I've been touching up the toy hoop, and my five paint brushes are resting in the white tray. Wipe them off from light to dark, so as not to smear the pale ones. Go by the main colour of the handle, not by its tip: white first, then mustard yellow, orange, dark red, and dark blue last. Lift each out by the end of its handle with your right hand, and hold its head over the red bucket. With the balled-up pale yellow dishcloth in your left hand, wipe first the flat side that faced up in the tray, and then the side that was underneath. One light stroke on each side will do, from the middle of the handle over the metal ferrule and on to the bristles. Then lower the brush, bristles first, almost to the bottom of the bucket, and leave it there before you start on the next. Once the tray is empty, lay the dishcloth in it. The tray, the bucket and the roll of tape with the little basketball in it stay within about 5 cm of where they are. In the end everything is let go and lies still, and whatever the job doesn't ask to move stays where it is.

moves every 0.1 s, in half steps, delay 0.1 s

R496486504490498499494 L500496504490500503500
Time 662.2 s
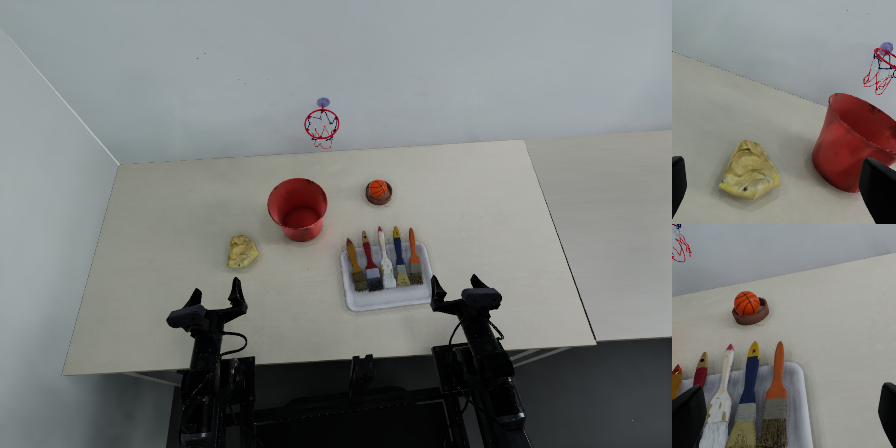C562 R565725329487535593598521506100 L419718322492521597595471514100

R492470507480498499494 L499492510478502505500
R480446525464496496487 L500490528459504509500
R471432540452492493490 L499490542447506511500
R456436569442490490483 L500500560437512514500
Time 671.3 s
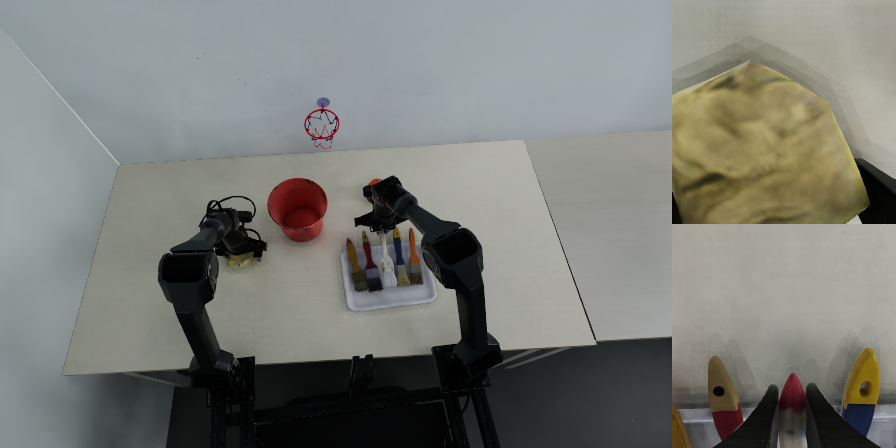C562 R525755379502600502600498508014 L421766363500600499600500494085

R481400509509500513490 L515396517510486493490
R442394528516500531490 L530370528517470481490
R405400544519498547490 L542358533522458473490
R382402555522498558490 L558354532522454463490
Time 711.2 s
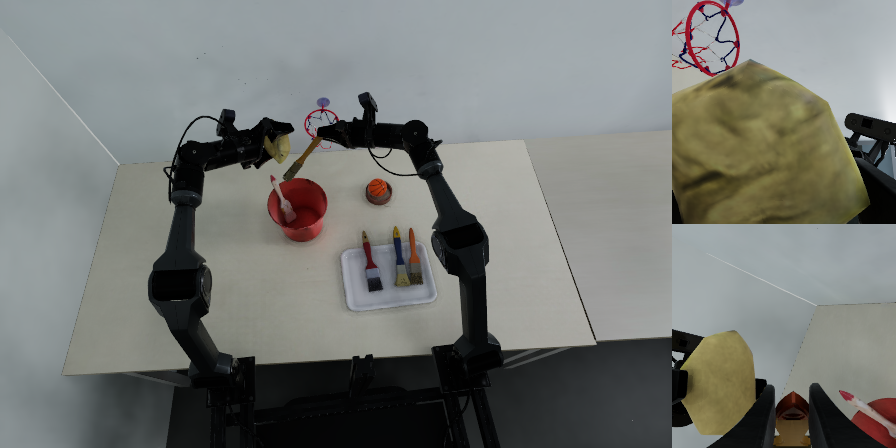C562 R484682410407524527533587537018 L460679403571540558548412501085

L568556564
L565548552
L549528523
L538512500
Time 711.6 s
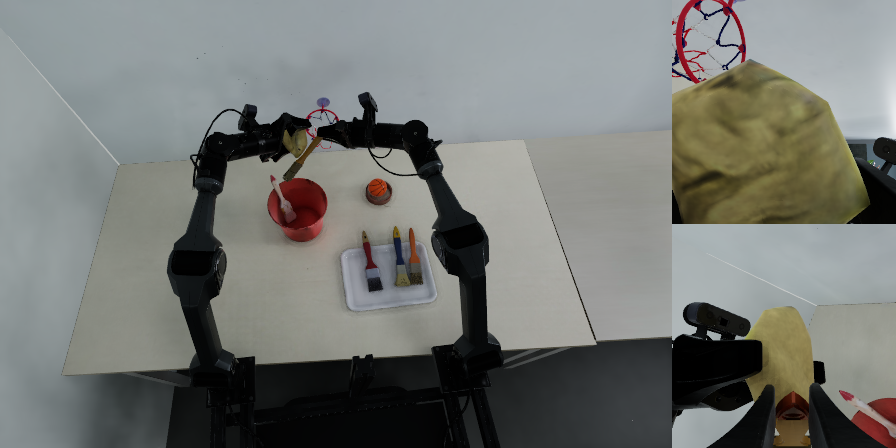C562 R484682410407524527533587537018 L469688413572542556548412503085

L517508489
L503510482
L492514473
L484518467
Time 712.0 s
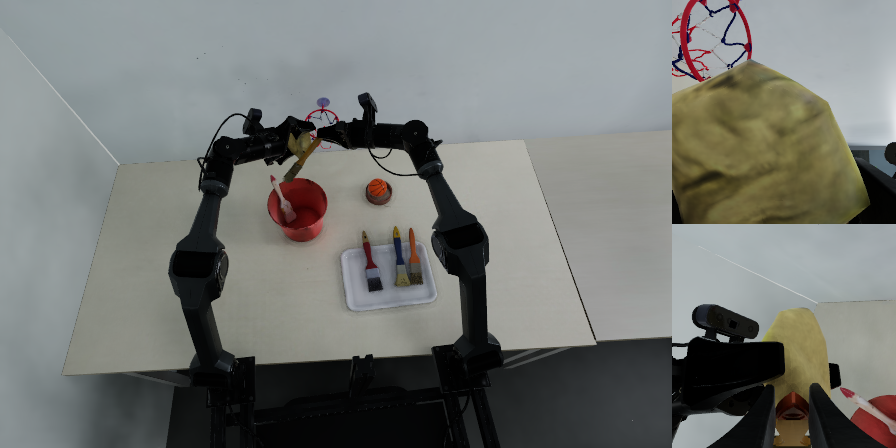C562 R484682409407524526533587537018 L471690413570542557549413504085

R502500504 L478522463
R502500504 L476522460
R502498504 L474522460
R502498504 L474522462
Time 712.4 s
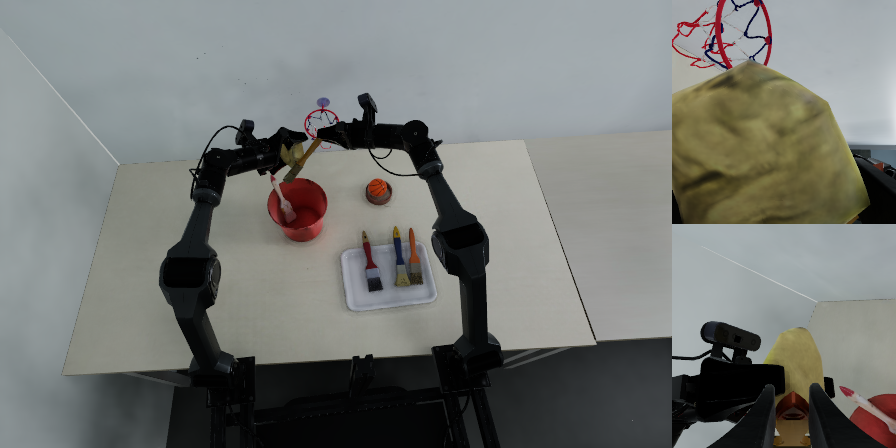C562 R484682409407524526533587537018 L465695407570542558548413505085

R502498504 L474522462
L476522460
L477522456
L479522457
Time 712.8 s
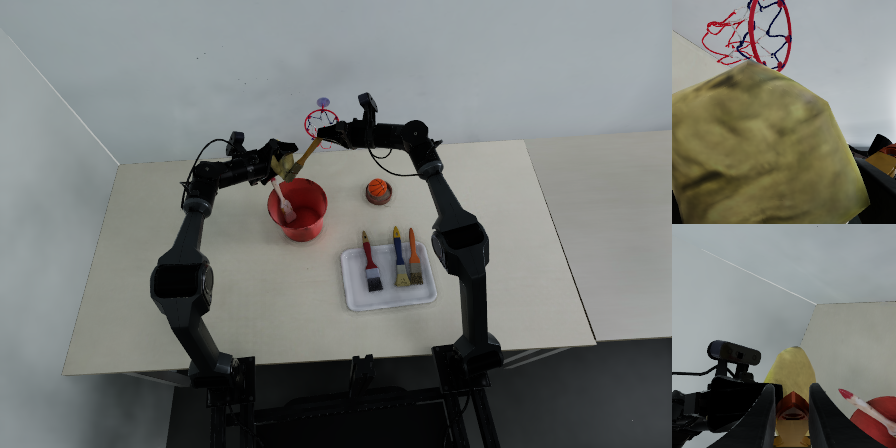C562 R484682409407524527533587537018 L459699402569542559549413505085

L466514468500506498490
L453504481500506498490
L467496490500506498490
L484494493
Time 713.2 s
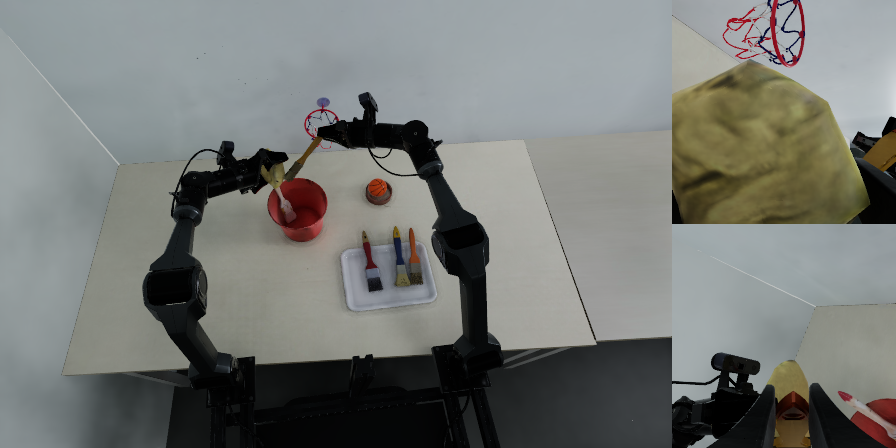C562 R484682410407524528533587537018 L452702398570541558548413504085

R498500496 L498496496
R498500496 L506496496
R498500496 L506496496
R498500496 L506496498
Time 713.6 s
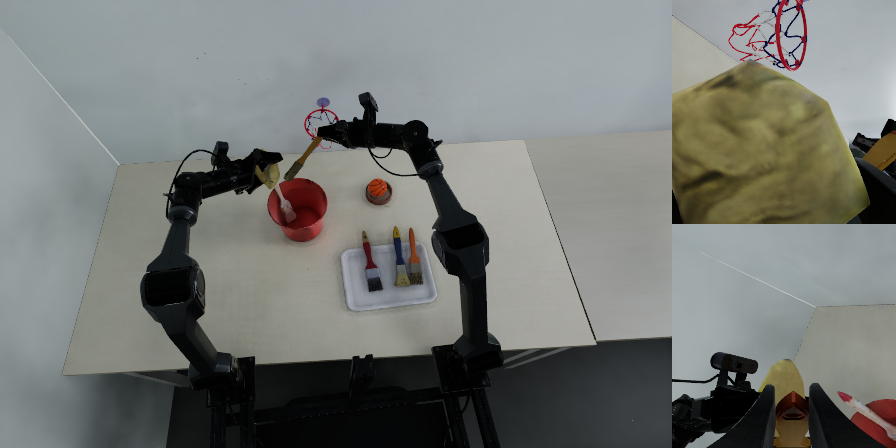C562 R484682410407524528534587537018 L450701398570541558548412504085

R498500496 L504496498
hold
hold
hold
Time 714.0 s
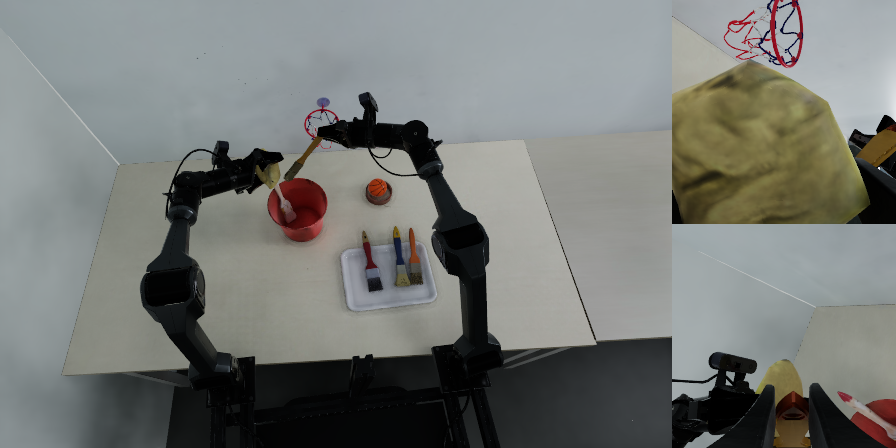C562 R484682410407524528534587537018 L450701397571541557548412503085

hold
L487492483
L474480464
R494506498504500492490 L458464429
R488512497509502485490 L446452404498496502490
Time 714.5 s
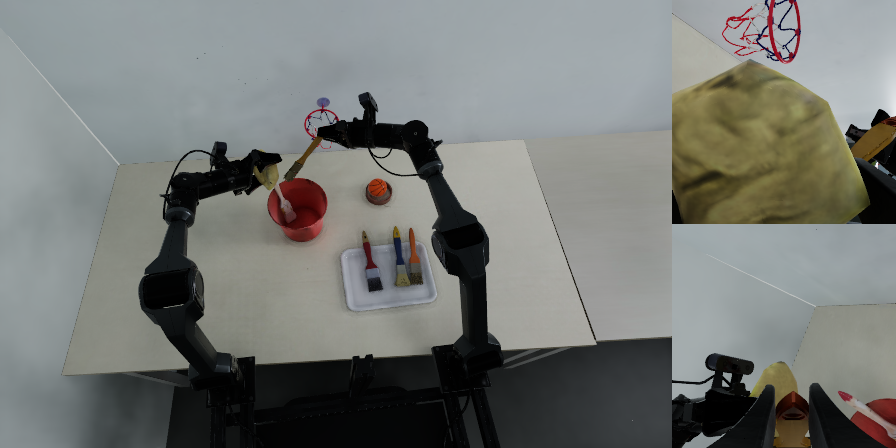C562 R484682410407524528533587537018 L450700396572540557547412503085

R476524495518502471490 L459456381494484500490
R468532492527502460490 L476464370492474498490
R460536492533502452490 L500480370488464493490
R460538494537502446490 L514492379486456493490
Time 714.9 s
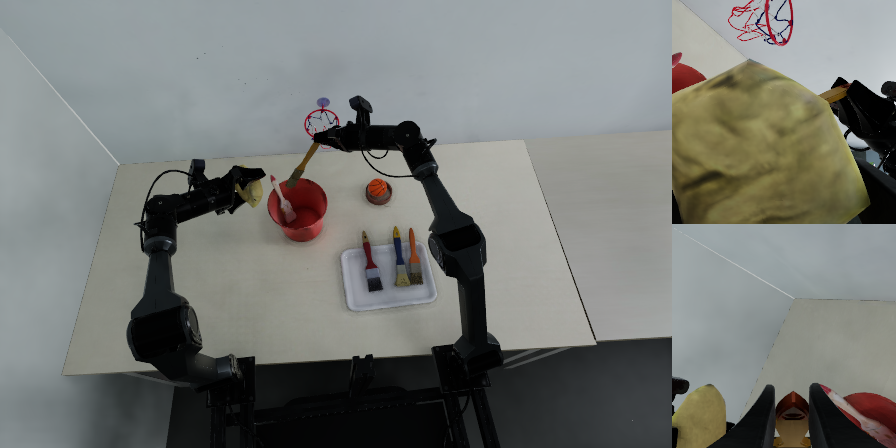C562 R482686408410534529543580542018 L443691378568541561547412507085

R462540498540504444490 L512500405488458495490
R464540500542506444490 L511504425488464495490
R464546504540506444490 L501506458492476498490
R462548504542506444490 L495506484496484498490
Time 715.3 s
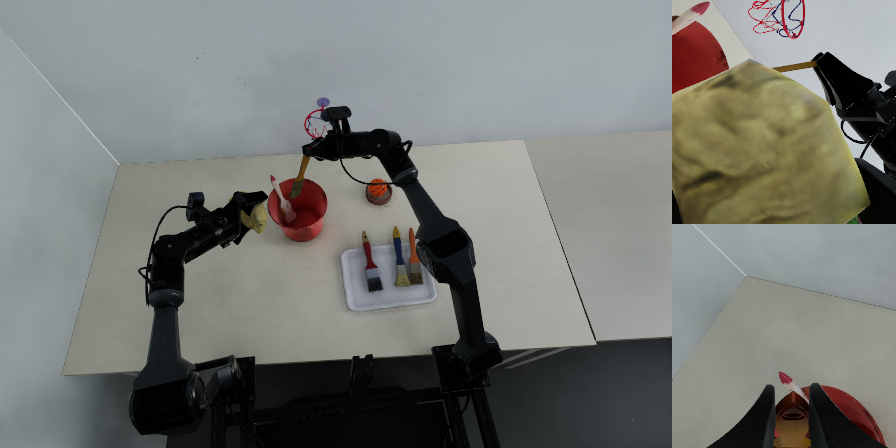C562 R474693405425555537565550558018 L446688358556543571541411521085

R462568504537504446490 L492506498498492500490
R458594505533504450490 L494506502
R462610506527504458490 L496506502
R466622506520504465490 L494506502
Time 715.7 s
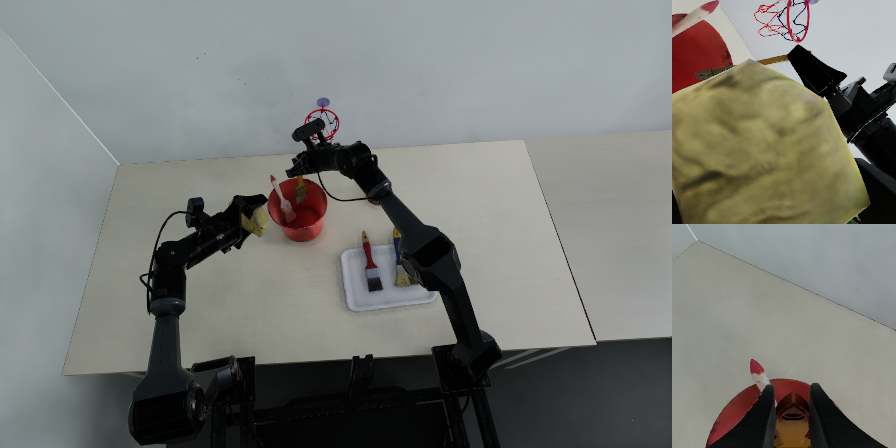C562 R467700403440565547574521564018 L446688356554544572540411524085

R475612508513502477490 L496504500
R481598511511502485490
R489578515509502491490
R491564513506500494490
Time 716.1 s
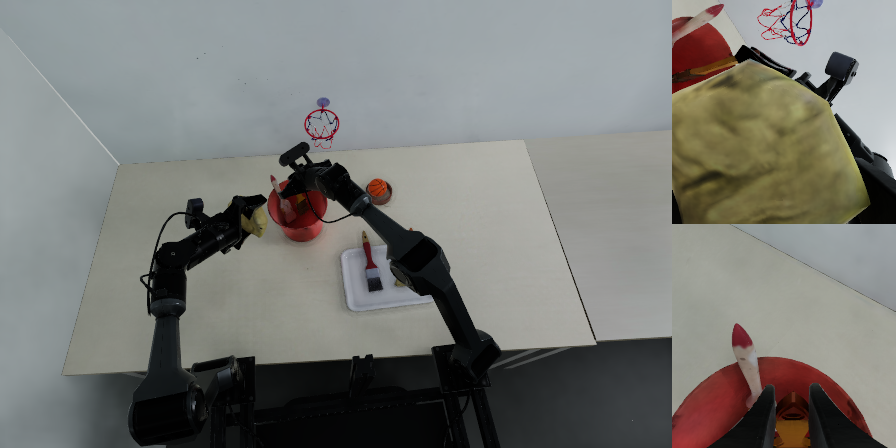C562 R462718401451571551576506565018 L446689356552544573540412525085

R493542510506500496490
R494526508506498498490
R496514506506498498490
R496510506506498498490
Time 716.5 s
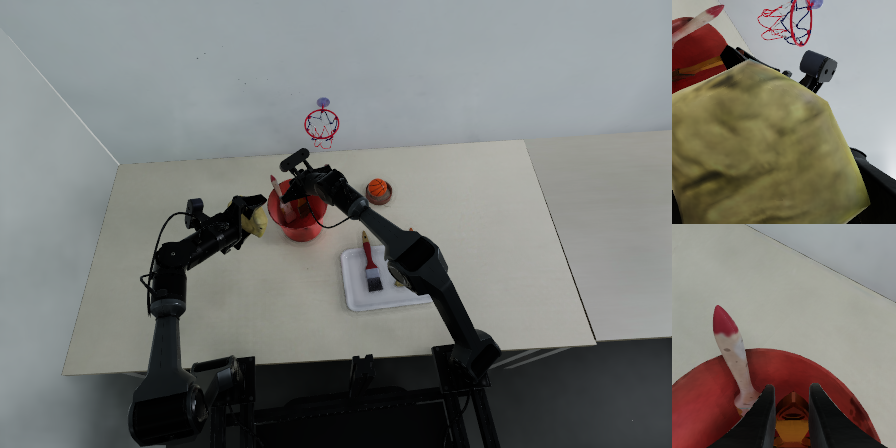C562 R462725402453571552577504564018 L446689356552544573540412525085

R494510506
R494508504
R496508504
R498506504
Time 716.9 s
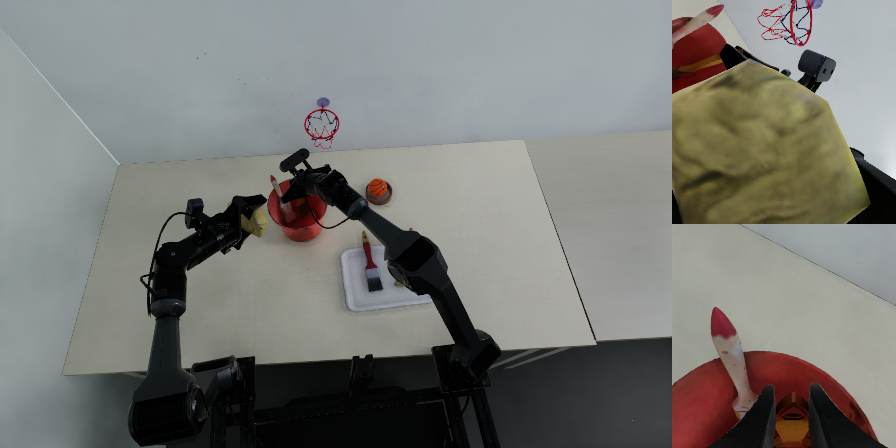C562 R462725403453570553577503564018 L446689356552544573540412525085

R500506502
R500504500
hold
hold
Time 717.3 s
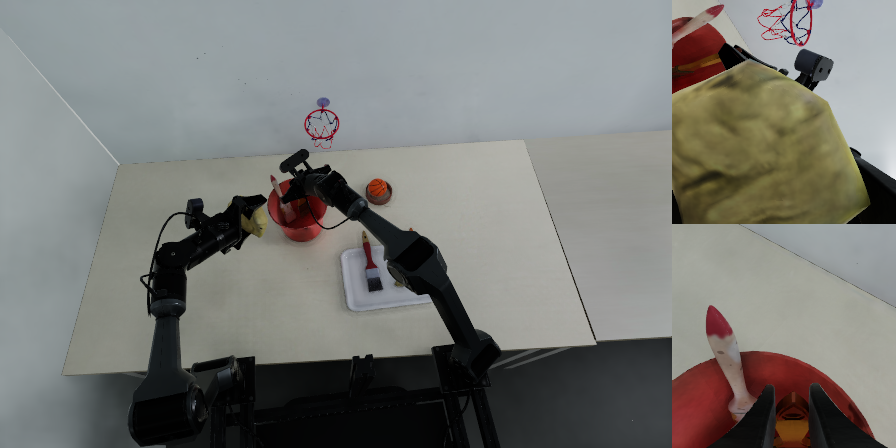C562 R462726403453570554577502564018 L446689356552544573540412525085

R500500500500500500516
R500500500500500500516
R500500500500500500511
hold
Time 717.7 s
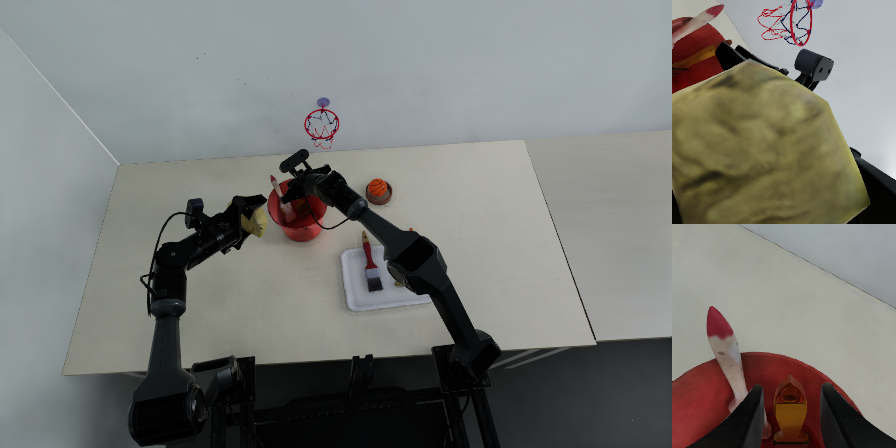C562 R462726403453570554577502564032 L446689356552544573540412525085

hold
hold
hold
R509484491
R517466483
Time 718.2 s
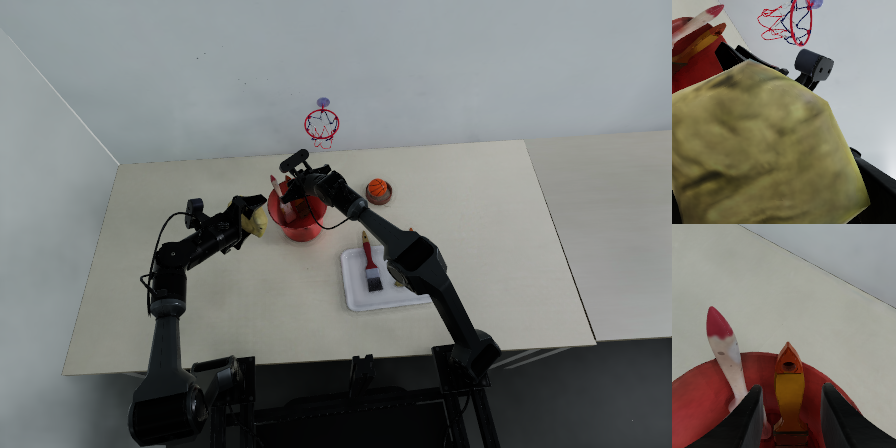C562 R462726403453570554577502564032 L446689356552544573540412525085

R530434468
R541406458
R578424463492508496500
R610454473483516489500
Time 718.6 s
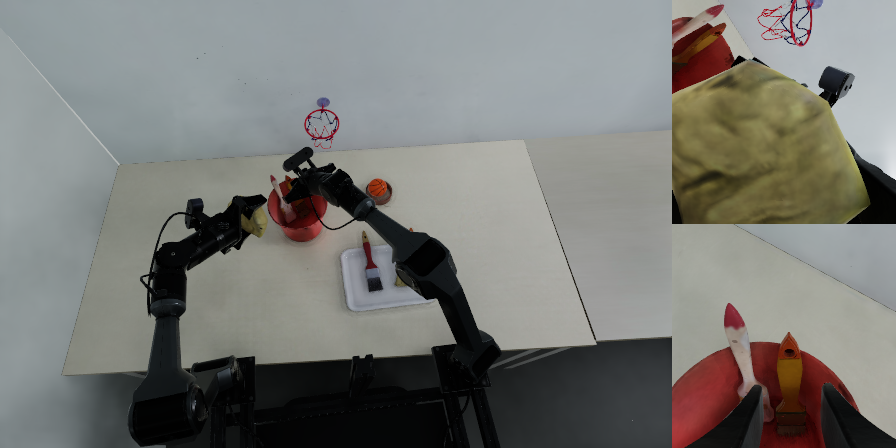C562 R466717398453570554577502564032 L446689356552544573540412525085

R635516492471524482500
R650560509463532480500
R654584510459534479500
R654588502459534479500
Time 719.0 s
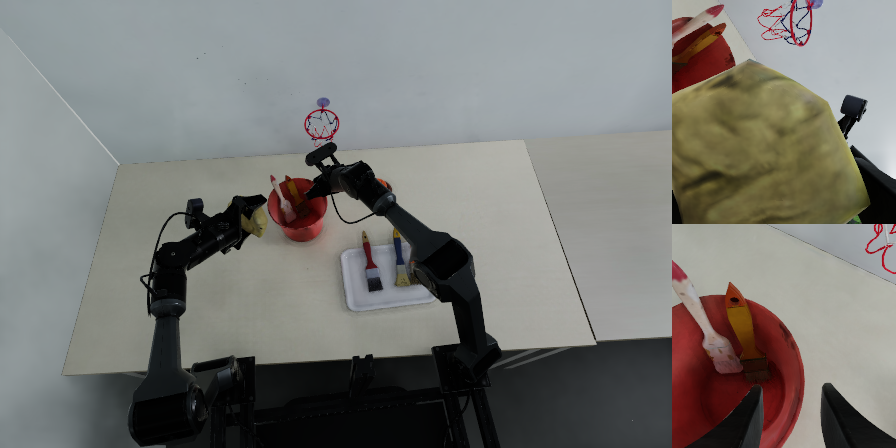C562 R485718397466580548584503555032 L446689356552544573540412525085

R653582488459534481500 L509494509496502496490
R650574479459536483500 L517486517493504492490
R648568467459538485500 L532476532485506487490
R649564459459538485500 L541472543479508485490
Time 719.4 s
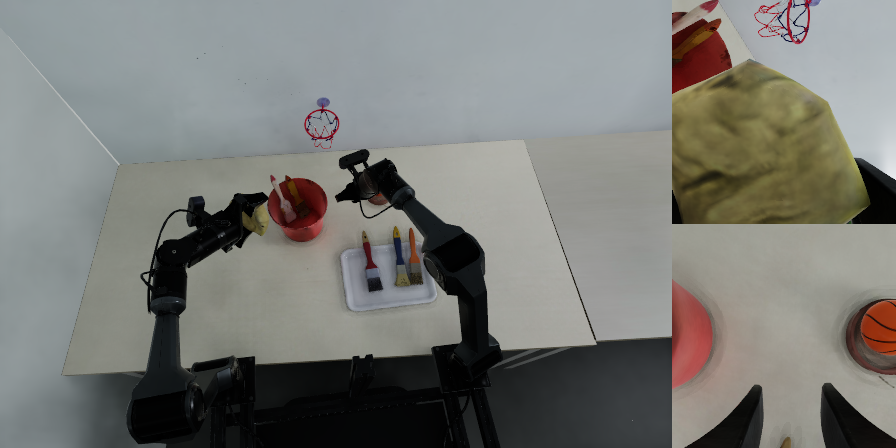C562 R507731397481591536592503540032 L447688357553544573539411525085

R648560447457538487500 L557472552471510480490
R646556437455540487500 L567474556465512478490
R631546432457538489500 L569482552465510480490
R615538429460534492500 L565488546465510482490
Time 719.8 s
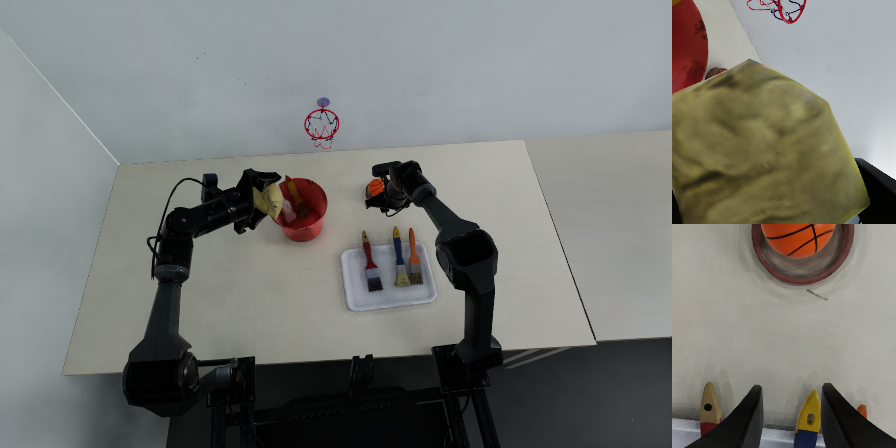C562 R530743390494598517598502520032 L455682365561547564531412535085

R588526437468528494500 L556496538471506488490
R568516446474524494500 L546500529477506491490
R538506462482516497500 L529502518484504495490
R522498475488510499500 L513504509490502497490
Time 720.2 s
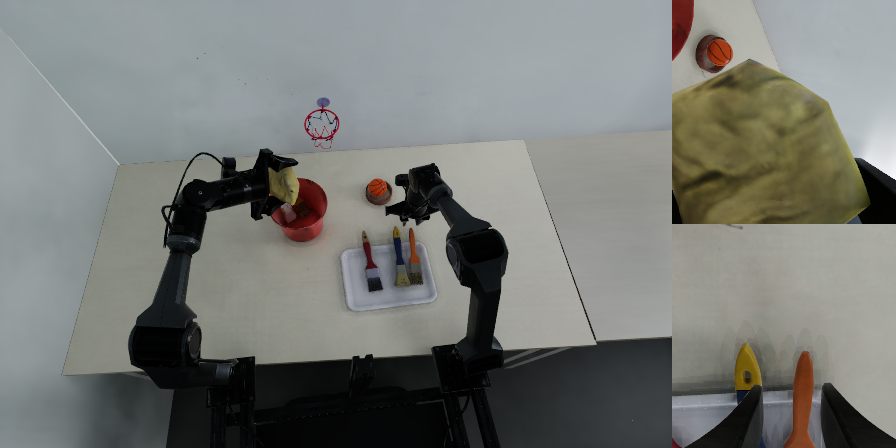C562 R547749382501600499600499503032 L466680373567551553525416549085

R511496485494504500500 L506504504
R509494489496504500500 L502504502
R507494488 L502504502
R507494488 L502504504
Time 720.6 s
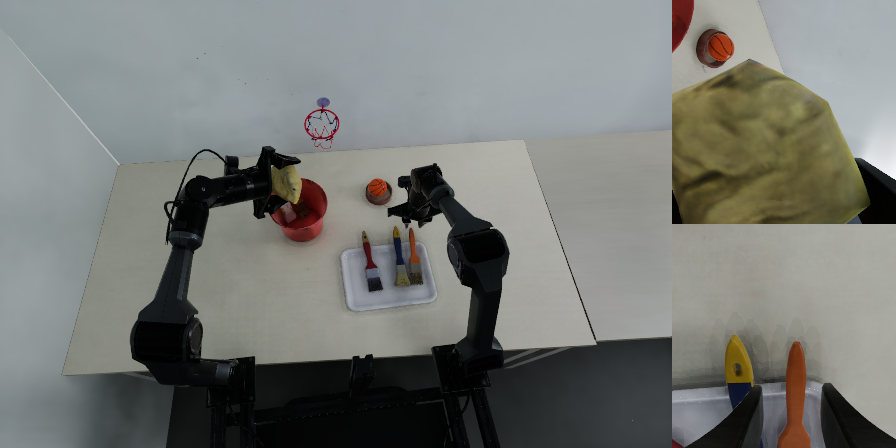C562 R548749380501600497600499502032 L466680373568552552524417551085

R507496490 L502504504
R504498492
R502500496
hold
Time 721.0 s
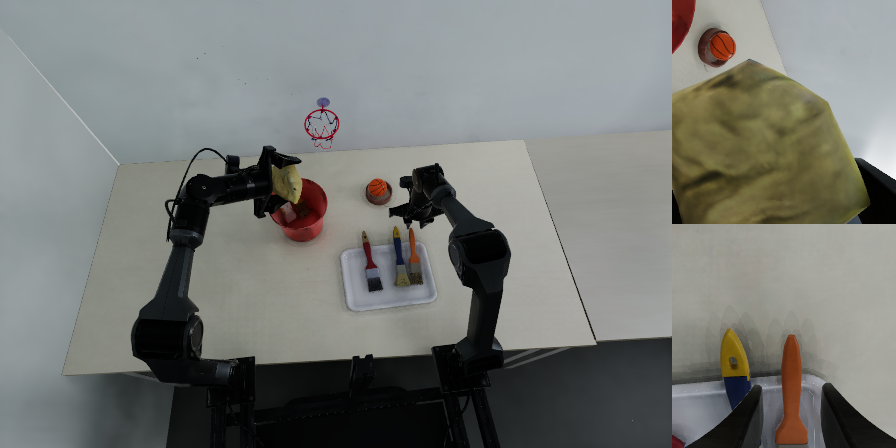C562 R549749379501600496600499500032 L467681374568552551525418551085

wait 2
R500522500498500500500
R500544498
R500562500498500498500
R498576502
R498574504
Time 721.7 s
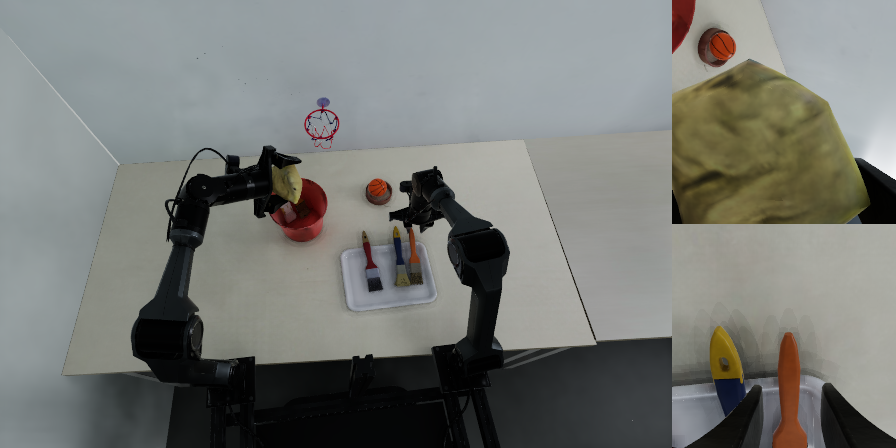C562 R549754378502600494600498500032 L467681374568552551525418551085

R498570506
R496548506502498500495
R496528506502498500495
R496514506502498500495
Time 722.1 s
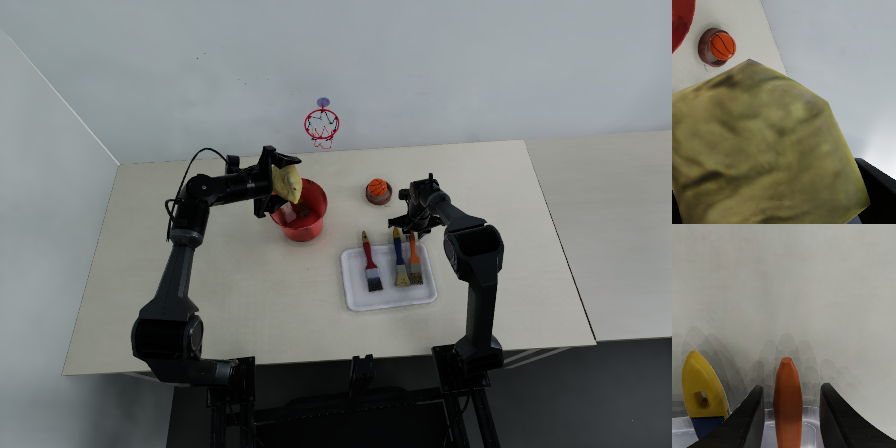C562 R550762377502600493600498499030 L467681374568552551525418551085

R496512506500498500495
R496512506500498500495
R496508506
R496502508
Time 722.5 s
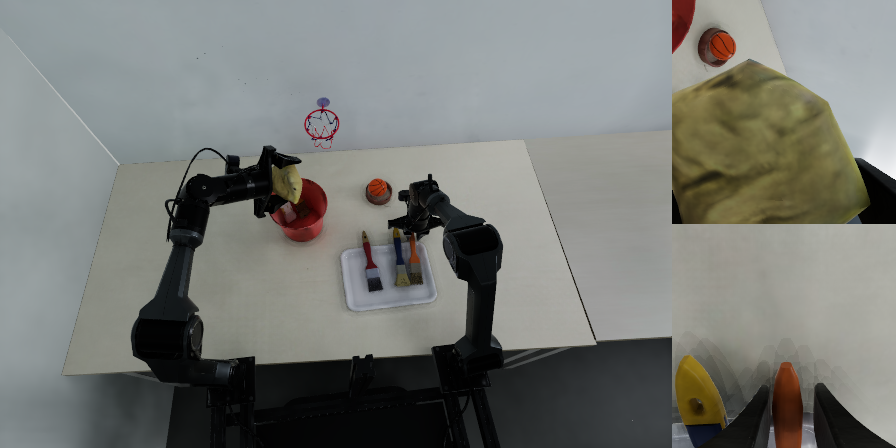C562 R550764377502600492600498499023 L467681374568552551525418551085

R498498508
R498498506
R498498504502500500495
R500500500500500500495
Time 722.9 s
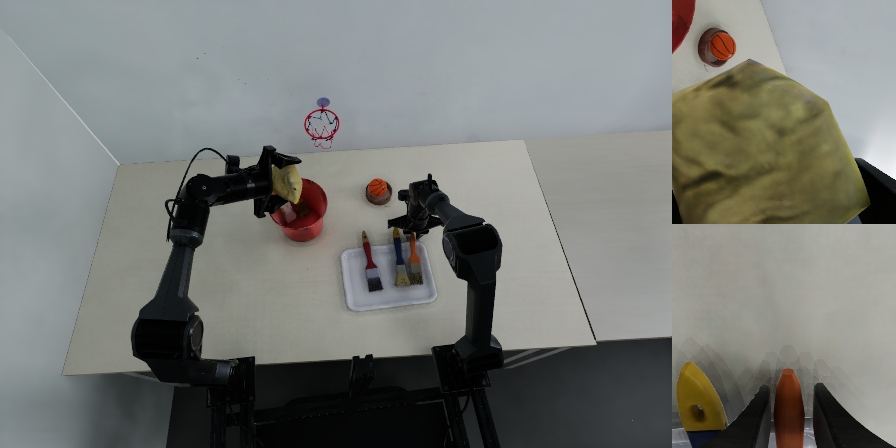C562 R549764378502600493600498499022 L467681374568552551525418551085

R500500500500500500495
R500500500500500500495
R500500500500500500495
R500500500500500500495
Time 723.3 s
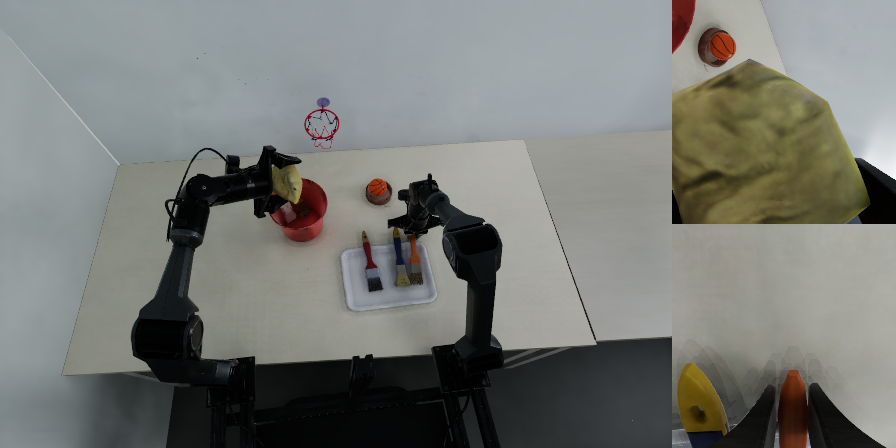C562 R549764378502600493600498499017 L467681374568552551525418551085

R500500500500500500495
R500480500500500500508
R500460500
R496428502
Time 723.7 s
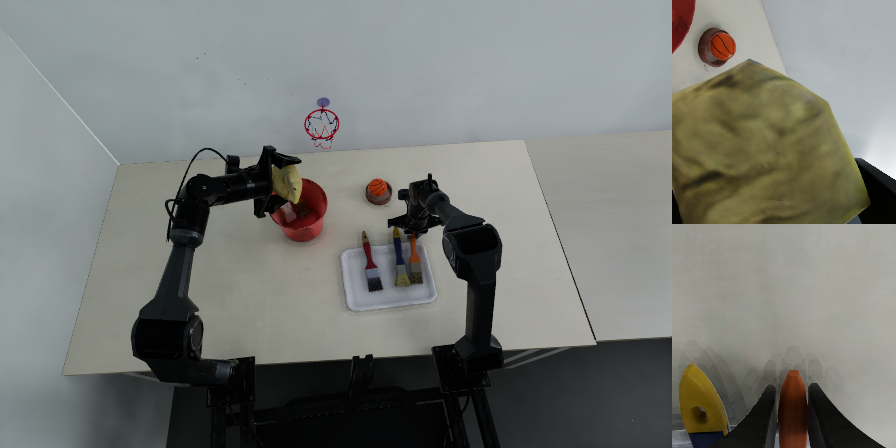C562 R549763379502600494600498499017 L467681374568552551525418551085

R494402502502502502500
R469386522511506513500
R445384541519510523500
R423382553526514534500
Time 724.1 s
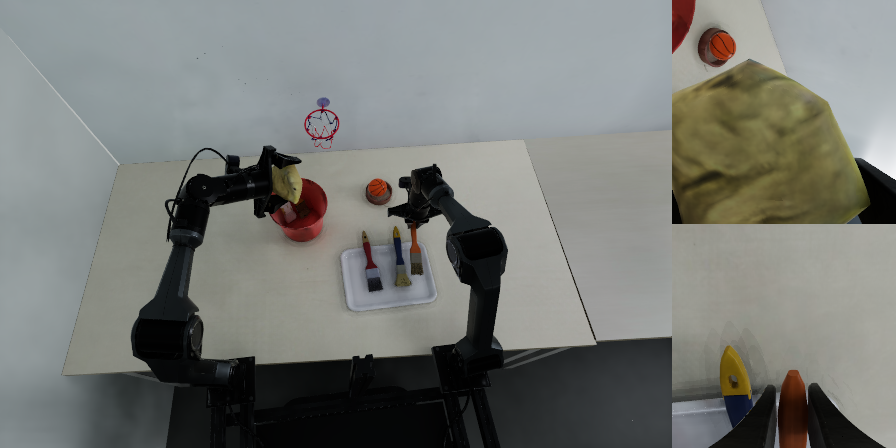C562 R547750383499600499600501498017 L467681374568552551525418551085

R410382556528514540500
R409376552527512542500
R409370548527512544500
R411364539527508544500
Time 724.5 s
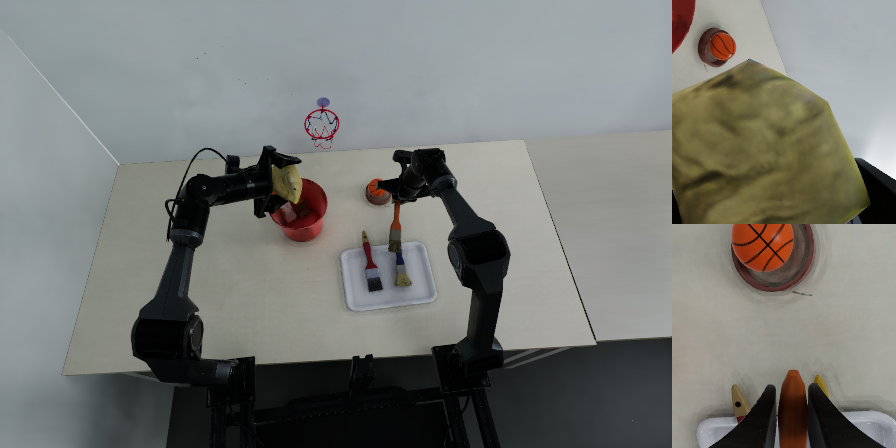C562 R536734392482597514598519493017 L467681374568552551525418551085

R412360531525506546500
R406360524527500548500
R398362524529498550500
R388368525533496552500
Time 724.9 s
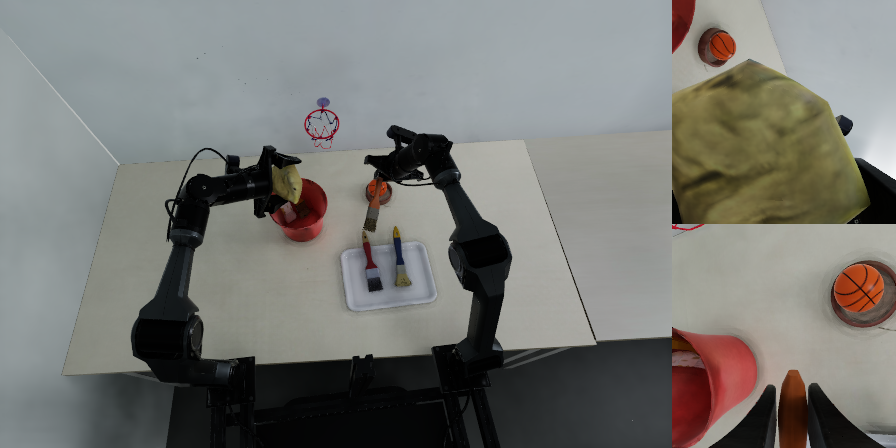C562 R520712400458586529589546494017 L467681374568552551525418551085

R380372527537494554500
R376382528541492555500
R376388530543492555500
R386404533541498551500
